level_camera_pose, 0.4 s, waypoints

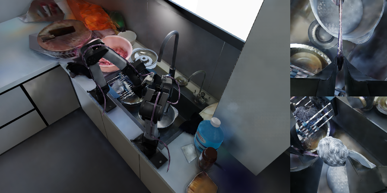R 92 1065 870, -6 41 91, 99 17 -1, 45. L -24 1122 900, 54 75 -37, -27 -27 -93, 12. Camera 1328, 0 78 62, 100 0 0
R523766467494541591599517499045 L494780475554575463473473407012

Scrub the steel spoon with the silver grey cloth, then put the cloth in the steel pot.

R524766467495541591599517498000 L494780475555575462472473408000
